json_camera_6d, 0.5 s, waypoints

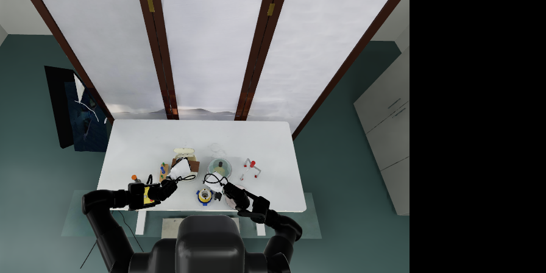R 24 273 1133, -42 67 61, -57 -72 39, 86, tips -54 104 182, -49 204 190, -58 128 143, -77 133 132, -96 140 122. L -126 165 1176, -19 12 97, 88 -41 22, 29, tips 38 113 198, 41 178 210, 43 126 150, 64 130 145, 85 133 139. Camera 1269, 1 -49 -87
{"right": {"position": [0.024, 0.273, 1.133], "rotation": [-0.705, 0.181, -0.685, -0.568, -0.722, 0.394], "gripper": 0.086, "thumb": [-0.054, 0.104, 0.182], "index": [-0.049, 0.204, 0.190], "middle": [-0.058, 0.128, 0.143], "ring": [-0.077, 0.133, 0.132], "little": [-0.096, 0.140, 0.122]}, "left": {"position": [-0.126, 0.165, 1.176], "rotation": [-0.426, -0.904, 0.023, 0.884, -0.411, 0.225], "gripper": 0.029, "thumb": [0.038, 0.113, 0.198], "index": [0.041, 0.178, 0.210], "middle": [0.043, 0.126, 0.150], "ring": [0.064, 0.130, 0.145], "little": [0.085, 0.133, 0.139]}}

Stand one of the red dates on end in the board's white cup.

{"right": {"position": [0.024, 0.273, 1.133], "rotation": [-0.705, 0.181, -0.685, -0.568, -0.722, 0.394], "gripper": 0.091, "thumb": [-0.054, 0.105, 0.182], "index": [-0.049, 0.203, 0.190], "middle": [-0.058, 0.128, 0.143], "ring": [-0.077, 0.133, 0.132], "little": [-0.096, 0.140, 0.122]}, "left": {"position": [-0.250, 0.271, 1.184], "rotation": [-0.550, -0.715, 0.431, 0.835, -0.480, 0.270], "gripper": 0.037, "thumb": [0.038, 0.114, 0.198], "index": [0.041, 0.177, 0.210], "middle": [0.043, 0.126, 0.150], "ring": [0.064, 0.130, 0.145], "little": [0.085, 0.133, 0.139]}}
